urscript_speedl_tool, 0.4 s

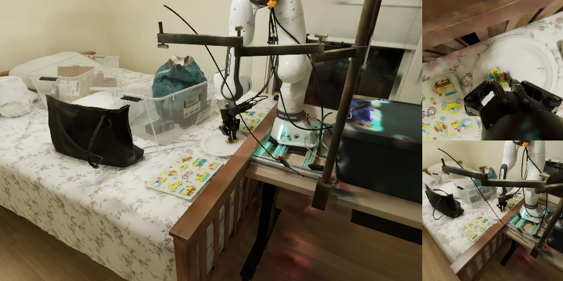R 110 687 1242, 18 97 -15, -72 2 -69, 28. Camera 718, 0 49 87, 100 0 0

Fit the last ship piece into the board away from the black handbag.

speedl(in_tool([0.000, 0.001, 0.000, 0.00, 0.00, 0.00]), a=5)
rq_move(173)
